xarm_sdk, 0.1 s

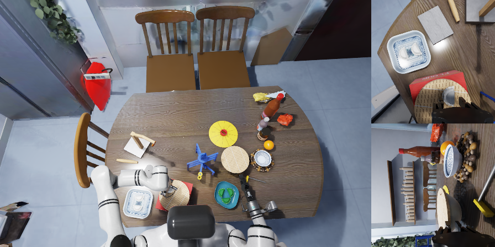R 285 -311 66, 97 20 -11, -11 -3 -99, 18. L 235 90 156, 0 0 -100, 86 -51 0, 42. Camera 71 -10 1302, 42 -1 -91, -5 -100 -2
right.set_servo_cartesian([284.7, -310.8, 65.6, -96.3, -0.2, -78.2])
right.set_gripper_position(237)
left.set_servo_cartesian([234.6, 90.0, 156.2, -180.0, 0.1, 59.2])
left.set_gripper_position(558)

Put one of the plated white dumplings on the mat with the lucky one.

right.set_servo_cartesian([284.6, -310.7, 65.5, -96.4, -0.2, -78.1])
right.set_gripper_position(234)
left.set_servo_cartesian([231.1, 98.9, 157.4, -180.2, 1.1, 60.0])
left.set_gripper_position(556)
